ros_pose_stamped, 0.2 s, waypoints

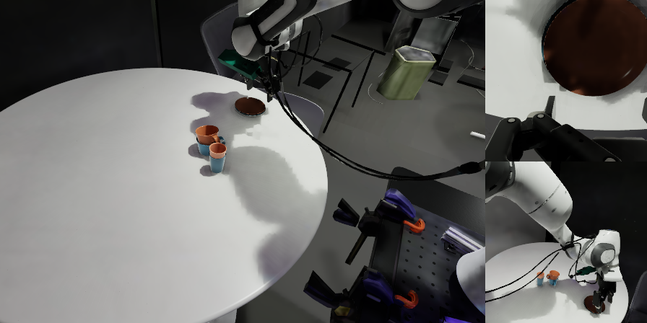R 643 -373 33, -7 -22 -97, 95 -32 0, 88. Camera 338 429 519, 28 -68 -68, -88 -46 10
pose: {position: {x: 0.6435, y: -0.3729, z: 0.0328}, orientation: {x: 0.806, y: 0.580, z: -0.094, w: 0.067}}
gripper: {position: 0.0877}

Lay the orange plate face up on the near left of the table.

pose: {position: {x: 0.6408, y: -0.3706, z: 0.0255}, orientation: {x: 0.806, y: 0.580, z: -0.093, w: 0.066}}
